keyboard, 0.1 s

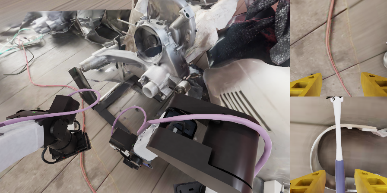R -2 661 104, -9 99 5, 50 0 87, 33. L -204 553 108, 0 100 0, 91 0 41, 47. Camera 726, 5 86 51, 100 -6 0

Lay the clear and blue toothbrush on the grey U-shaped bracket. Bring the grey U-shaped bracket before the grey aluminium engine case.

R> d2 r15 s1
